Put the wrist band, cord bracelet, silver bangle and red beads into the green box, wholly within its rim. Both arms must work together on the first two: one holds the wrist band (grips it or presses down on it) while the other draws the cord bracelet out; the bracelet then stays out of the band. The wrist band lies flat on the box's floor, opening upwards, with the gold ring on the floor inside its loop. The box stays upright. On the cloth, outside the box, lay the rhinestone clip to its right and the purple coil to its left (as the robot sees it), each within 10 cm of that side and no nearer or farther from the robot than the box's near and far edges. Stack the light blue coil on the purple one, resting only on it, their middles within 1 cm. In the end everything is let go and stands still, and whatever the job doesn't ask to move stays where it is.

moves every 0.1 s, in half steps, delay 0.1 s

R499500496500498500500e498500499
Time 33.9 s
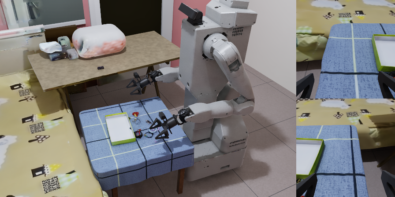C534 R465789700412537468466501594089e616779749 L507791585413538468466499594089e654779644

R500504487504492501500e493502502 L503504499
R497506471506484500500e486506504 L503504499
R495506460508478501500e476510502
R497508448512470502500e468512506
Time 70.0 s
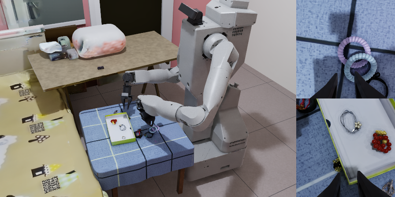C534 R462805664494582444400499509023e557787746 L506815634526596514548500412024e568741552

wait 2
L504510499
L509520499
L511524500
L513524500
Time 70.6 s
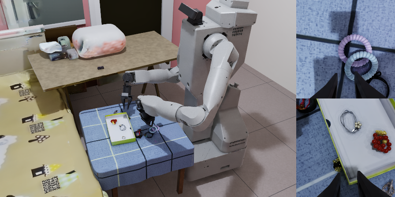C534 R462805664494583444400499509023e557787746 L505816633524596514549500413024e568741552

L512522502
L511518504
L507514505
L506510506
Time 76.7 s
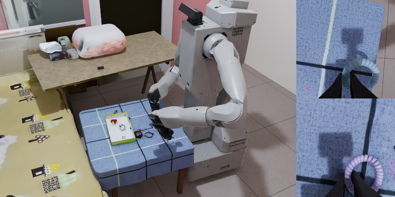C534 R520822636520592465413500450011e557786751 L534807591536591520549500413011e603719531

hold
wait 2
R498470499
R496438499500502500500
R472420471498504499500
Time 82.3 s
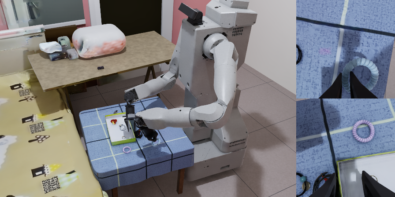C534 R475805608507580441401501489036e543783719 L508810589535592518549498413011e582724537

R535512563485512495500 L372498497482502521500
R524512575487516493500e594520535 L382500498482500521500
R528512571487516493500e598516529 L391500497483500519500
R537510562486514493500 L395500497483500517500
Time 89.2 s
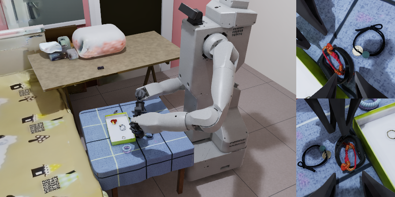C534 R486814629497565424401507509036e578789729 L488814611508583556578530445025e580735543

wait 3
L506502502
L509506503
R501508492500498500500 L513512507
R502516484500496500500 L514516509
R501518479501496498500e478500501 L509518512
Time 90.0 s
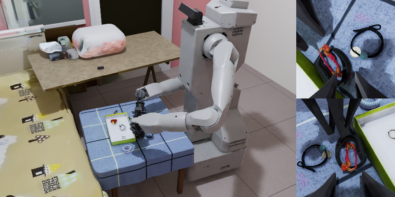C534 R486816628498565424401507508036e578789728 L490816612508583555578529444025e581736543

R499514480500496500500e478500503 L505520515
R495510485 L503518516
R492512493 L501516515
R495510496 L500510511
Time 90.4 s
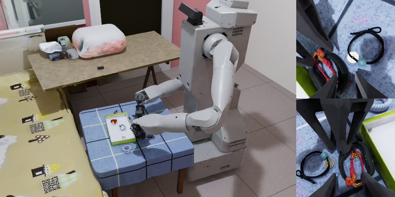C534 R487818623500565424400507506036e575789727 L491819613508583555578529444025e581737544

R497510497 L499508508
R498508499500500500494e490500509 L501504504502500501494
R497508501503502499494e490500511 L501502504500500500494
R501506503503500499489 L501502503500500500489
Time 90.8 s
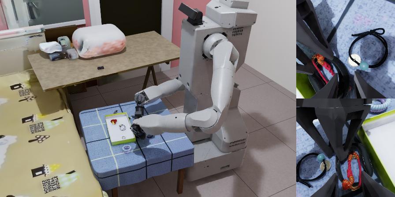C534 R487819621500564423400507506032e574789727 L491820614508583556578530445021e581738544

R497502508502500501489 L501500503500502500490
R495502507500500500489 L501500503500502500492
R495504507502500501489 L502502501500502500495
R495506507502502501490 L502502501500502500495
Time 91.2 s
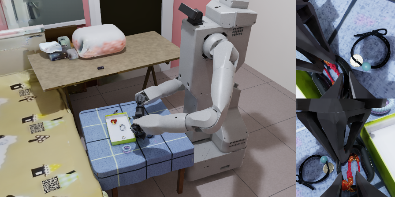C534 R488818621501564423400508505015e574789728 L490820615507583556578530445008e580738544

R493508508502502501492 L503502499500500500495
R491508507504502501493 L503502499500500500504
R491506507504502501494
R493508508502502501494
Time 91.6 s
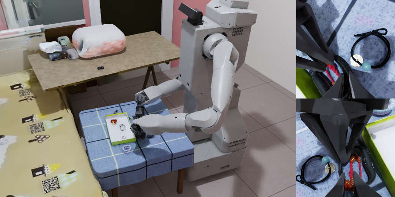C534 R488818621502564423400508504011e574789728 L490820615507583556578531445008e580738544

R493508508502502501504
R493508508
R494506506
R494506506
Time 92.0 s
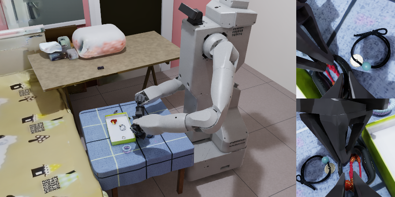C534 R488818621502564423400508504011e573789728 L490820615507583556578531445008e580738544

R494506506
R494506506
R494506506
R494506506
R494506506
R494506506
R495506507
R495506507
R494506506
R494506506
R494506506
R494496506 L502492501
R494488506 L502484501
R495480507 L500478500
R496474505 L498472495
R497470508 L493472491
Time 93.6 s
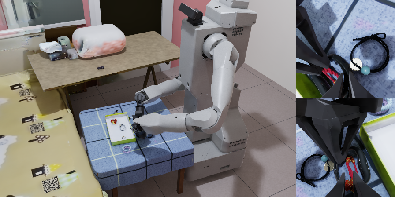C534 R487817622501565424400508506011e573789728 L492819616508583556577530444008e581738544

R497466509 L493476489
R495466513 L491482488
R499466515 L491486490
R501460515 L490488492
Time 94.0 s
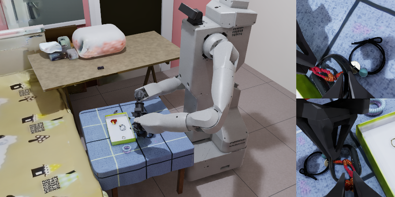C534 R486812626500566425401508507011e572789731 L493818616509583556577530444007e582737544

R503456516 L489488490
R504448512 L488488492
R513444505494494498496 L485486495
R516452497494494498500 L488488498
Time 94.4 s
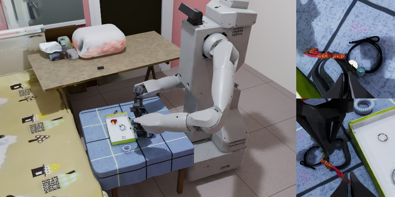C534 R483807631498567426401507509002e571789734 L493818615509583555577529444007e582737543

R500500500500500500500 L500500500500500500500
R500500500 L500500500
R510494495
R517480487494494498504
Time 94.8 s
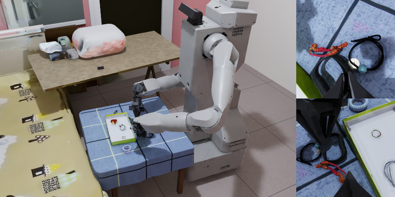C534 R481807633495569427401505511000e570789735 L492817615509583555577529444007e581737543

R519482483494494498500
R519484483494494498500
R518484485494494498500
R518484485494494498500
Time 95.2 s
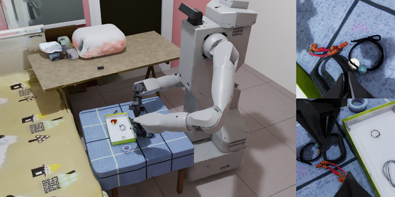C534 R481806633495568427401505511000e570789735 L492817615509583555578529444007e581737543

R513488488494496498500
R510492491
R506496496
R503498497
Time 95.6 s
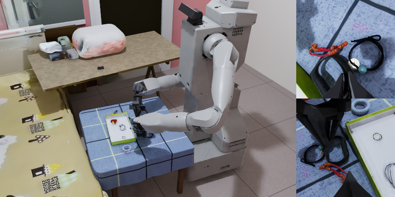C534 R482805633497567426401505510000e570789735 L492817615509583555577529444007e581737543

hold
hold
R505514510503492503500
R506530524506484506500
R503536529511472512537
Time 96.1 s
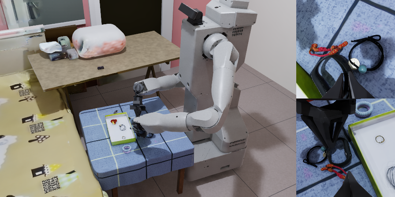C534 R485806632501567426400504502000e568789738 L492817615509583555577529444007e581737543

R493536531515466518537
R484526522517462523526
R485524512517460523506
R487520502510476514500
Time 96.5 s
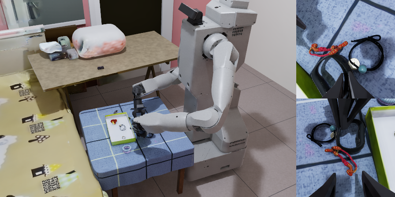C534 R486813635511575435404492475035e560788745 L492817615509583555578529444007e581737543

R485520499504494506500e485498495
R494520498
R500516494
R500506494
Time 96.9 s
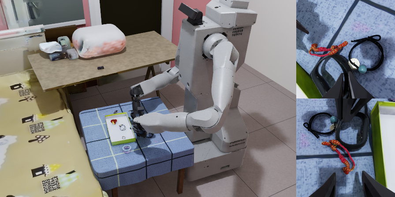C534 R485816636511577437405491471035e555787745 L492817615509583555578529444007e581737543

R497502497
R494502500
R496502501
hold
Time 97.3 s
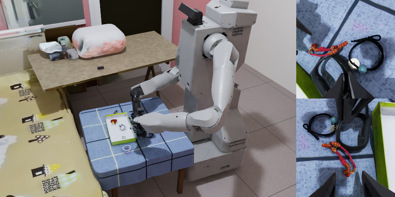C534 R485817635511577437405490471035e556787745 L492817615509583555578529444007e581737543

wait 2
R502508494
R507516487
R510520484
R512518485
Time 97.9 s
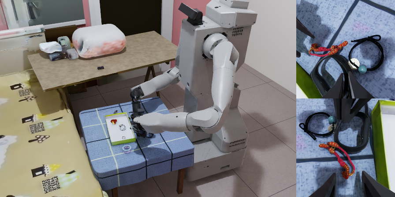C534 R485819634510577437405490472035e556787744 L492817615509583555578529444007e581737543

R506514489
R505514491
R505510493
R503508492
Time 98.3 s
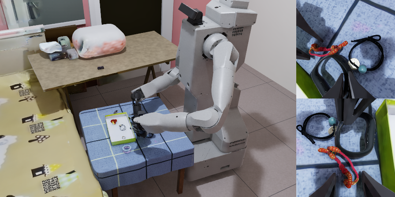C534 R486821632511577437405490472035e557787742 L492817615509583555578529444007e581737543

R501504496500500500494
R503504499500500500494
R503504499500500500489
R500504500500500500489
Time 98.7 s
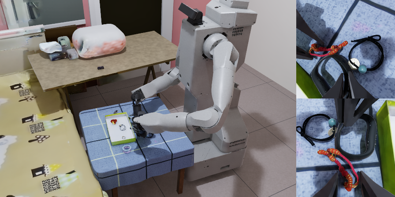C534 R486821631511576436405490472026e557787742 L492817615509583555578529444007e581737543

R503504499502500501489
R502502501502500501489
R502502501500500500490
R502502501500500500494
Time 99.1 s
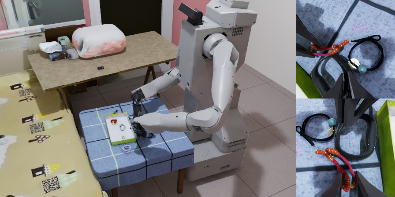C534 R486822631510577437405489471019e557787742 L492817615509583555577529444007e581737543

R502502501500500500494
R502502501501500498494
R502502501500500500504
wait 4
R502470501
R500436500
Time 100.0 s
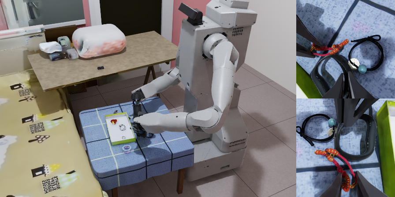C534 R486821631510577437405490472019e556787742 L492817615509583555577529444007e581737543

R490396499
R475374498
R432394495499504504500
R396424495499506504500
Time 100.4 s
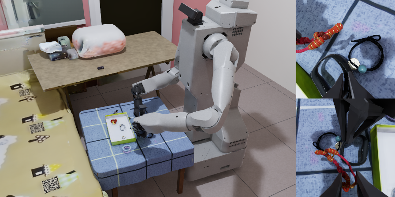C534 R487805630513577437405492471019e552786741 L492817615509583555577529444007e581737543

R375462494499514504500
R377478488499516504500
R387486483497516501500
R394490481498516499500
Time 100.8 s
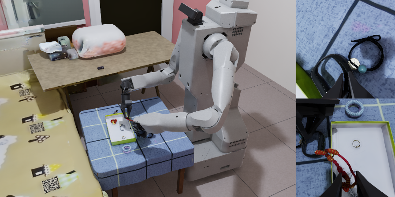C534 R463799630505577437403490480019e539783735 L492817615509583555577529444007e581737543

R404496485497518501500
R411504487499518504500
R440540489497516501500
R460570492498516499500
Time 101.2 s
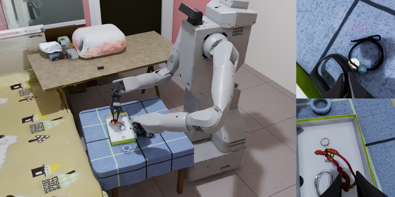C534 R445802628497577436401489492019e533781727 L492817615509583555577529444007e581737543

R487574495499512497500
R502558494499508497500
R502532494
R497518497
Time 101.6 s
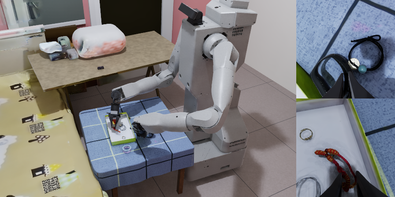C534 R444819627493578437400492500019e536782723 L492817615509583555577529444007e581737543

R490506499
R490502499
R492496497499500502516
R492490497499500502516
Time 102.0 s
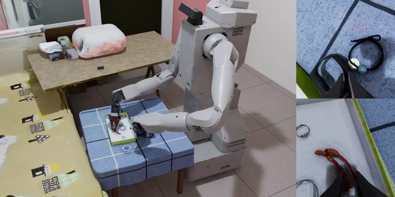C534 R443821627493577437400491500022e537782723 L492817615509583555577529444007e581737543

R492488497497500501511
R492490499
R494490498
R494490498
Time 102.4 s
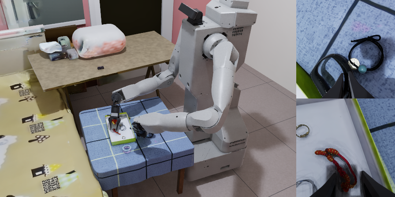C534 R443821627493577437400490500034e537782723 L492817615509583555577529444007e581737543

R496492499
R496496499
hold
hold
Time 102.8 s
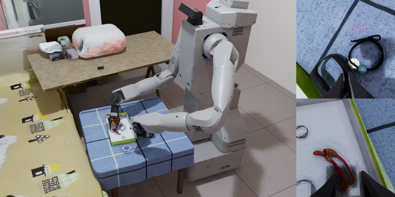C534 R442820627492577437400490500034e536782723 L492817615509583555577529444007e581737543

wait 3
R499488502 L498470499
R497476501 L494438500
R496464501 L469434497499488502500
R494458500 L444450491499478502500
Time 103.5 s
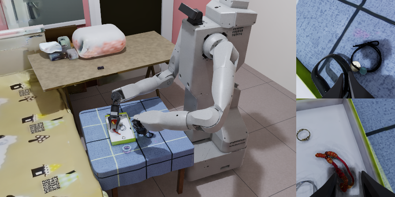C534 R443817626493577436400491500034e536782723 L492811616509583555578528445007e581735542

R508466518503502499500 L455480495499474497500
R523478536503504499500 L471500498499474496500
R536488553503506497500 L479504505501474496500
R547500564505506493500 L482506502501474496500
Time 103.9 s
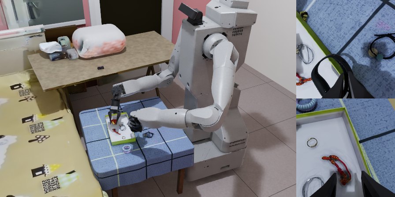C534 R444808628491576435401490502034e537782726 L483805614499583555587527460007e580733542

R549500564505506493500 L485510501499474496500
R547494565504508495500 L487510502499474496500e510518508
R547488564503508497500 L486508504501474496500e512520508
R550490562504508495500e557512537 L487512508501474496500
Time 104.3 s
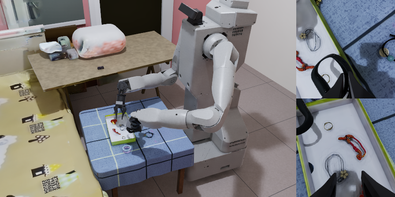C534 R453806640491577437400494507034e545785735 L478806613490584554594525478007e581735542

R551492565505508493500e560512534 L490514509499476496500
R554488564504508495500 L488510509501476496500
R559486561504506495500 L485506507501474496500
R557488567505506493500 L483508505501474496500
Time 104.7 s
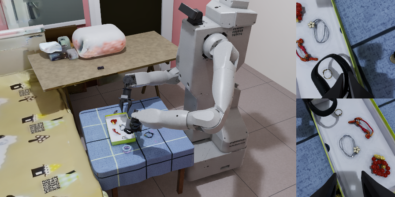C534 R463802652490579439401497512034e556787742 L475808613482584551597523497007e582738544

R551488571504508495500e566504528 L487510508501476496500
R552488567504508495500e572504517 L488512509501476496500
R550492545499506496500 L487514508501474496500
R548494528 L485514507501474496500
